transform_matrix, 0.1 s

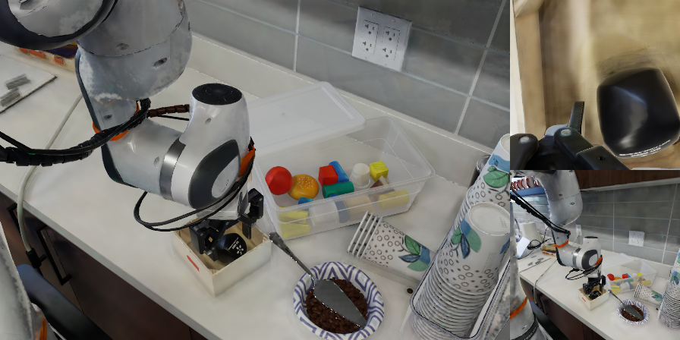R 386 -7 42, 0 0 -100, 97 -22 0, 74. Camera -32 -404 797, 56 45 -70, 63 -78 0
matrix: 0.222 0.975 -0.001 0.386 0.975 -0.222 -0.002 -0.007 -0.002 0.000 -1.000 0.042; gripper: 0.074

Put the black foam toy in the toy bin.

matrix: 0.222 0.975 0.004 0.385 0.975 -0.222 -0.003 -0.007 -0.002 0.005 -1.000 0.044
